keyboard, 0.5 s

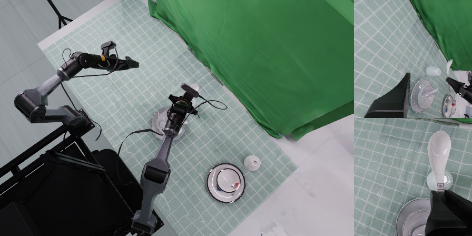R 34 1174 395, 14 88 46, 84 14 -52, 15. L -215 1074 531, 71 68 20, 71 -67 -22, 97. Camera 1318, 0 97 26, 100 0 0

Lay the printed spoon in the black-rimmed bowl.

R> d33 r20 s60 k1 e12 j8 x15
